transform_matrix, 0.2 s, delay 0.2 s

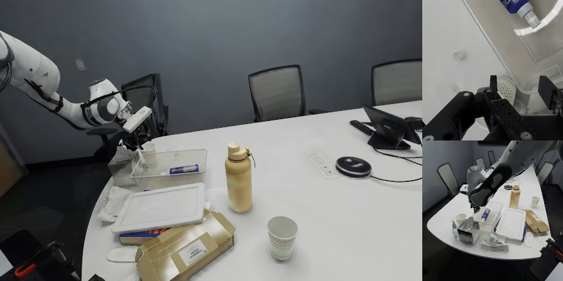R 716 280 184, 34 -8 -94, -94 6 -34, 52. Camera 132 -537 658, 71 52 -46, 54 -83 -11
matrix: -0.080 -0.938 0.338 0.716 -0.995 0.057 -0.078 0.280 0.054 -0.342 -0.938 0.184; gripper: 0.052

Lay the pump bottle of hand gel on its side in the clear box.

matrix: -0.522 -0.820 0.234 0.694 -0.828 0.553 0.090 0.371 -0.204 -0.147 -0.968 0.244; gripper: 0.050
